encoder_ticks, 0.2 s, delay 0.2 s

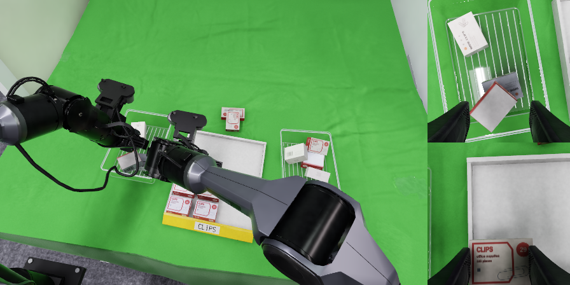R joints 61 129 -94 -36 53 85, 328 65 79, 49 -3 -87, -8 -100 -1, 46. L joints -14 90 -51 0 34 -4, 327 213 128, 34 -9 -94, -22 -97 1, 48. Camera 12 -38 689, 51 8 -85, 15 -99 0
2744,3516,974,1639,2655,3013,46,1886,3077,1473,2043,2440,2003,48

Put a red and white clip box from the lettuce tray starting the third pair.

2752,3531,993,1609,2634,3045,43,1886,3077,1473,2043,2439,2002,49
